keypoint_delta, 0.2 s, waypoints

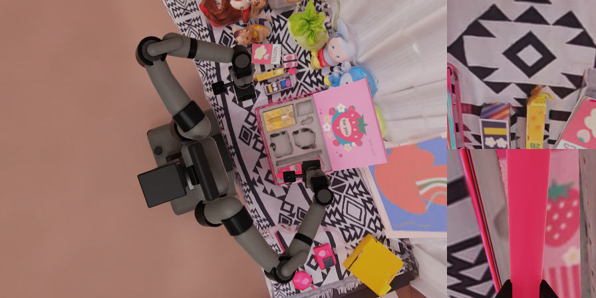R 344 1890 -134, 0 100 0, -11 0 99, 13. L 79 1799 198, -1 100 0, -28 0 96, 86. Base. Camera 2000, 1 100 -2, 100 -1 0

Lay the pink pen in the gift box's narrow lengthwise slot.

R502503539498501513497501487 L500500500499501504502501496 B500500500
